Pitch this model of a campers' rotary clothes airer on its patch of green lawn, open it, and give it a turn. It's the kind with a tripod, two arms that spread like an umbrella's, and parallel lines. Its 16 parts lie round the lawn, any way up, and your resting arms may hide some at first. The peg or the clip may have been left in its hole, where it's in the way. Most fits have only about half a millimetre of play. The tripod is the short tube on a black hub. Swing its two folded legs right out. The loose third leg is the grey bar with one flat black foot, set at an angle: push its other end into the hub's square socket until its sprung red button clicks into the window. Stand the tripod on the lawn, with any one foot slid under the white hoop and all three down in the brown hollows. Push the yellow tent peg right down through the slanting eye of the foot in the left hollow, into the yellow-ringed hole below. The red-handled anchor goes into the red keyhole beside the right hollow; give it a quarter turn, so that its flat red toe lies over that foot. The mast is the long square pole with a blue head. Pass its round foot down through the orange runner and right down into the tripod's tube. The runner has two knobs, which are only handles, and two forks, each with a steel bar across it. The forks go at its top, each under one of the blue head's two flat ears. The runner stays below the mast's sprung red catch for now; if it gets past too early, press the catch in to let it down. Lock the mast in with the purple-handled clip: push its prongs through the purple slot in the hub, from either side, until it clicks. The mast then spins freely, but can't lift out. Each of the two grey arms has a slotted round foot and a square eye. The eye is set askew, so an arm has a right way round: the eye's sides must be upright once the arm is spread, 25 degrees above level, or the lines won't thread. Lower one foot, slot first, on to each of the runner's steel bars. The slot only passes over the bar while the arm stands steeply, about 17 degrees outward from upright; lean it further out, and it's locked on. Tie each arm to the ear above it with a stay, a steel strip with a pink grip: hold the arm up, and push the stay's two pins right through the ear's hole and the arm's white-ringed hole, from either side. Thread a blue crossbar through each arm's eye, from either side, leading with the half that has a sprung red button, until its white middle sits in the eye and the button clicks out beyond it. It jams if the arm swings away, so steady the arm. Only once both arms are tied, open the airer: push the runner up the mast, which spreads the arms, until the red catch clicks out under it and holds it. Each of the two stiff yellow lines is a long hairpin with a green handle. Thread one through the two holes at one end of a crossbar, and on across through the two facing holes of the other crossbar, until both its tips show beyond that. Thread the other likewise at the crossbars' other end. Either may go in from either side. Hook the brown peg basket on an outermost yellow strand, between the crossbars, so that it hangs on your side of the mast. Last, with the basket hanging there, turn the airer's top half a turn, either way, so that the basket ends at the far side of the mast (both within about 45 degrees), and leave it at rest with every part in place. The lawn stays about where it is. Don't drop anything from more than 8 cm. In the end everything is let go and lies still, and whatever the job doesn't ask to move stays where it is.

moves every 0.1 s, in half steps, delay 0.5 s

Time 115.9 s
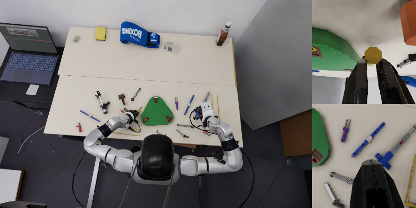C571 R562733316480575563596501528000e586701250 L477765325539576552418502558010e429715271

R504494504 L495492514
R504494504 L493492514
R504496502 L495492514
R504496502 L495492514
